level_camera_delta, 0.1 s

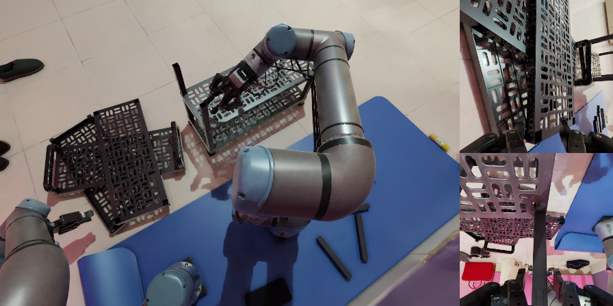R -63 651 448, -74 50 -46, 52 -1 -85, 39. L -515 879 126, 68 59 44, 56 -80 22, 48. Camera 1003, 0 92 40, 100 0 0

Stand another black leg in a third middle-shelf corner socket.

R514482509500500500499 L500500500500500500501
